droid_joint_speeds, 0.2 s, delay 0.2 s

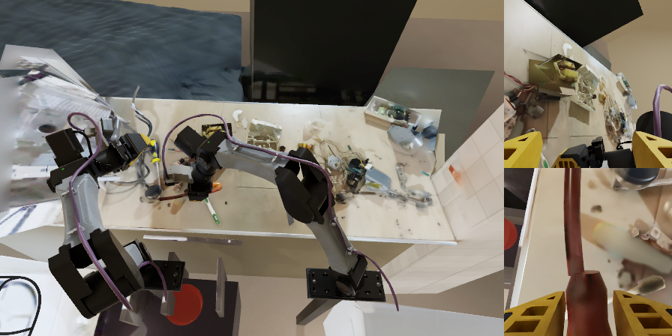R joints 57 127 106 -51 -17 -42, 230 171 90, -8 42 -91, 98 22 2, 30. L joints 34 59 44 -32 63 -16, 280 292 241, 76 -56 -33, -8 -58 81, 60. Camera -193 -21 877, 55 2 -84, 5 -100 1

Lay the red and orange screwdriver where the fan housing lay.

[0.08, 0.69, 0.97, -0.29, -0.04, -0.10, 0.72, 0.00, 0.00, 0.00, 0.00, 0.00, 0.00, 0.36]
